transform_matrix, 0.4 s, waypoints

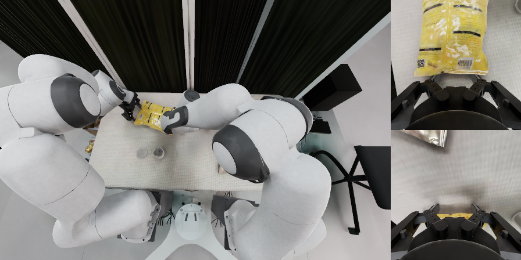R 468 139 9, 3 29 -96, -99 15 1, 85. L 505 389 9, -5 -30 -95, -99 15 0, 85. Camera 96 4 849, 37 2 -93, 9 -100 1
right matrix: -0.145 -0.989 0.034 0.468 -0.945 0.149 0.292 0.139 -0.293 0.010 -0.956 0.009; gripper: 0.085
left matrix: -0.142 -0.989 -0.050 0.505 -0.942 0.150 -0.301 0.389 0.305 0.004 -0.952 0.009; gripper: 0.085

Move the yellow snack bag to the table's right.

right matrix: -0.147 -0.988 0.039 0.470 -0.942 0.152 0.298 0.144 -0.300 0.007 -0.954 0.055
left matrix: -0.153 -0.987 -0.058 0.506 -0.938 0.163 -0.305 0.387 0.311 0.008 -0.950 0.056
